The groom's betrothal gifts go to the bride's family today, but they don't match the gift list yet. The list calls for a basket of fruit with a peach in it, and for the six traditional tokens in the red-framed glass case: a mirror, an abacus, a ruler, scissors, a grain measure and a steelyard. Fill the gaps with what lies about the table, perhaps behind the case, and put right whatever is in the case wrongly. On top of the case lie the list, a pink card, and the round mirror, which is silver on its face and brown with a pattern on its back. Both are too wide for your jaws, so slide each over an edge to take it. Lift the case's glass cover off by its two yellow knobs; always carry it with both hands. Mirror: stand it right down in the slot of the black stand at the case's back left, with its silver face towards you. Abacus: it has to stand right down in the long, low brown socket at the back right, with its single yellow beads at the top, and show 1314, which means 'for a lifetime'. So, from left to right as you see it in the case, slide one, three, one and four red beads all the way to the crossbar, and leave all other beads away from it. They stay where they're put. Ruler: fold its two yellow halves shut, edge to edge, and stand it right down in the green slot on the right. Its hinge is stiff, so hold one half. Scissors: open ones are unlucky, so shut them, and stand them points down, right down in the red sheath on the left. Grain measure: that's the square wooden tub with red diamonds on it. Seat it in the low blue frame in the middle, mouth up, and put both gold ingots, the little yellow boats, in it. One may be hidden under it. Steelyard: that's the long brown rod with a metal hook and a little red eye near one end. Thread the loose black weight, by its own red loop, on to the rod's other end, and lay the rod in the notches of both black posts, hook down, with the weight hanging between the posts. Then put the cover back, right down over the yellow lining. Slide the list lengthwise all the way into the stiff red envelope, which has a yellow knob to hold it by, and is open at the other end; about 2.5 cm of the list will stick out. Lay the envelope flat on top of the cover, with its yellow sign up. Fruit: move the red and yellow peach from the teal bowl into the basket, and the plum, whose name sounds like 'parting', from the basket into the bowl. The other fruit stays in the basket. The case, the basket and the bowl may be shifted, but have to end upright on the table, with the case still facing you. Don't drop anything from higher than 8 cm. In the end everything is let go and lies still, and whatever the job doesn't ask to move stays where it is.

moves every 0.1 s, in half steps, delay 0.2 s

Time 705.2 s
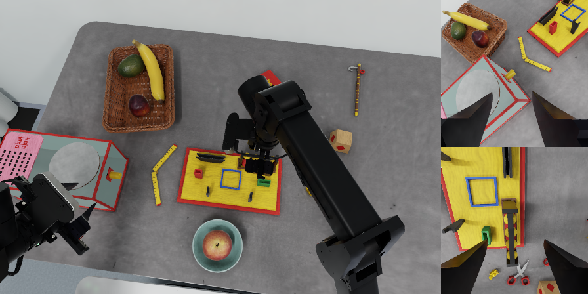C568 R524666314500600508520493598073 L431642282525576559565532431049

R547480539517542506500
R549480537517544508500
R550484532517544508500
R552486532519544508500
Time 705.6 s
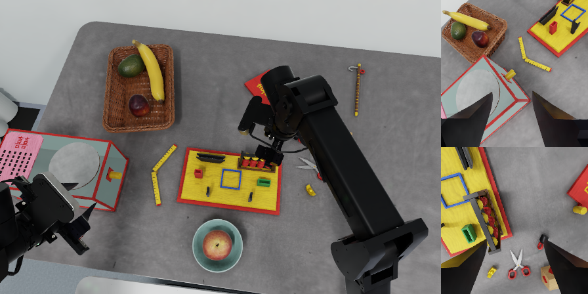C568 R533663321499599516545486588073 L431642282525576559565532431049

R552488532519544510500
R554488532519544510500
R556492528519544510500
R555496524519542510500
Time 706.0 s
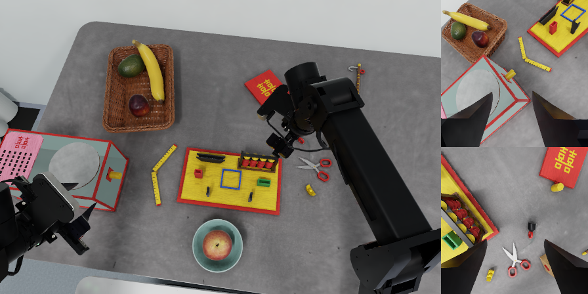C568 R543662326499597526567482571073 L431642282525576559565532431049

R557500522521542512500
R559502521521542512500
R559506519521544512500
R558508517523544511500
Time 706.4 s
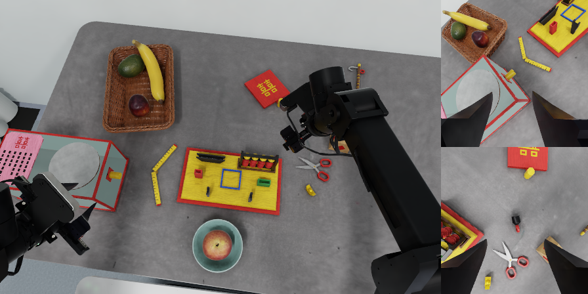C568 R554663328501594534585481550073 L431642282525576559565532431049

R560512513523542511500
R562512513523542511500
R561514509523542511500
R561516505526542513500
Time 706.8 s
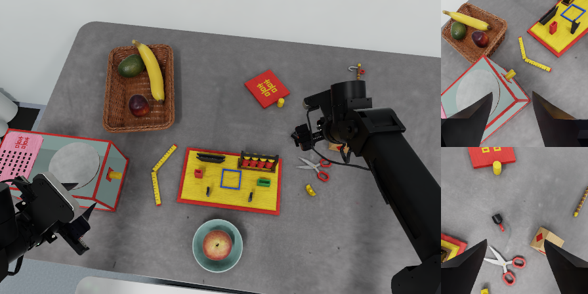C568 R564667329504590543596484524073 L431642282525576559565532431049

R559518503525540511500
R553514504523536511500
R541506505519528508500
R535502504517524506500
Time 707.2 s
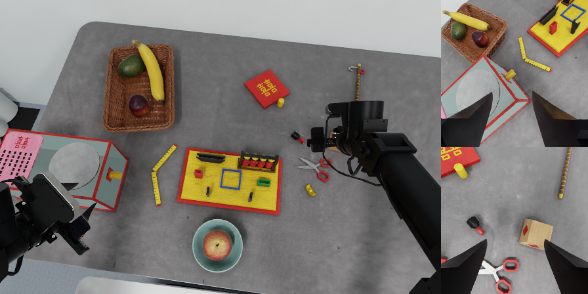C568 R575673327508585551600491499073 L431642282525576559565532431049

R529502503517520504500
R526502501514518502500
R525498503512514501500
R521494504510512501500
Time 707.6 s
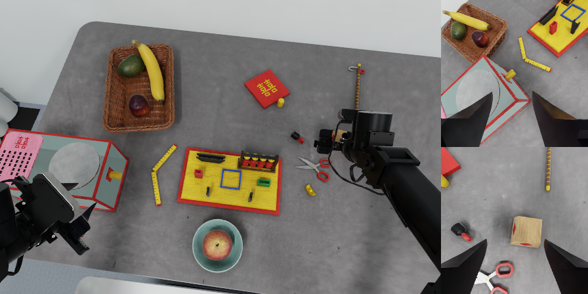C568 R580676326511582556599497485073 L431642282525576559565532431049

R520496502510512501500
R518498502510512501500
R518498502510512501500
R518494502508510501500
